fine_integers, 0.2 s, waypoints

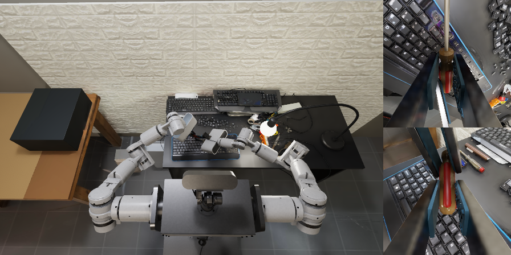R 468 22 118, 43 69 -58, 85 -53 0, 15. L 486 56 124, 15 -31 -94, 77 -56 31, 15. Camera -113 38 1283, 49 2 -87, 1 -100 -2
46797,2222,11756,-21472,-11822,-11079,1545,48633,5552,12371,25033,12343,0,1508

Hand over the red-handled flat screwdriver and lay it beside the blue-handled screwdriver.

46784,2206,11729,-21484,-11814,-11065,3366,48633,5552,12371,25021,12326,9,0
